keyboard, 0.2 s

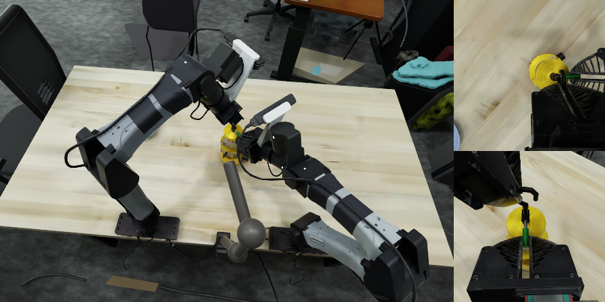R 60 651 431, -55 46 69, 78 1 62, 8. L 32 591 457, 37 89 28, 60 0 -80, 6. Camera 846, 2 87 50, 100 -2 0

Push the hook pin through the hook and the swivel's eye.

R> x6 L> x6
